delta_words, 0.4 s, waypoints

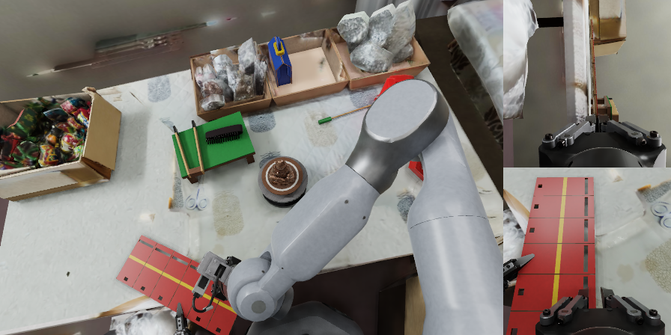R -199 807 99, -44 88 21, 42 -1 91, 18. L -304 840 24, -22 1 98, -1 -100 0, 4. Camera 851, -13 89 43, 99 14 0

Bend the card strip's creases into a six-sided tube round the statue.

R right 79 up 45 away 37 tipaway 1 ccw 4 tipleft 5 close 1 L left 1 up 8 tipnear 1 cw 1 tipleft 1 close 4
